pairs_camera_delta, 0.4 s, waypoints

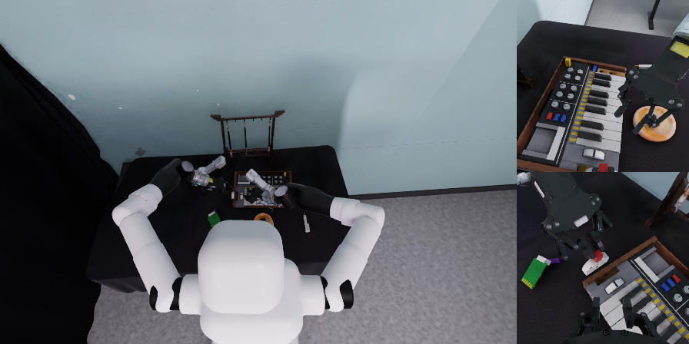R -46 104 1285, -62 0 79, 58 -68 45, 29. L -136 83 1306, 74 32 59, 17 76 -63, 11. Camera 1257, -1 -57 -82

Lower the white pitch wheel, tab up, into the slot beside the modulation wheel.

R: position x=+0 y=+0 z=+0 rotation rx=-0.1 ry=+0.0 rz=+0.0 grip=+1 | L: position x=+8 y=-3 z=+18 rotation rx=+2.8 ry=+5.8 rz=-1.2 grip=-11
